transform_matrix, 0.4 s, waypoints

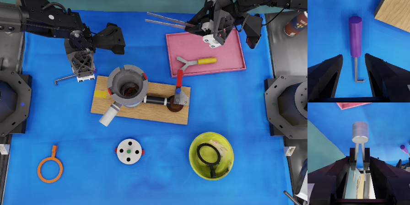R 204 -119 146, 13 62 -78, -98 21 1, 21. L 115 208 57, -5 19 -98, -96 -29 -1, 25. Camera -129 7 668, 21 -3 -98, 1 -100 3
right matrix: -0.169 -0.977 0.130 0.204 -0.759 0.214 0.615 -0.119 -0.629 0.005 -0.777 0.146; gripper: 0.021
left matrix: 0.287 -0.957 -0.047 0.115 -0.939 -0.291 0.186 0.208 -0.191 -0.009 -0.982 0.057; gripper: 0.025

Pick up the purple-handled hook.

right matrix: -0.169 -0.977 0.131 0.204 -0.758 0.214 0.616 -0.119 -0.630 0.004 -0.777 0.146; gripper: 0.018
left matrix: 0.257 -0.958 -0.126 0.114 -0.857 -0.286 0.428 0.204 -0.446 -0.002 -0.895 0.080; gripper: 0.030
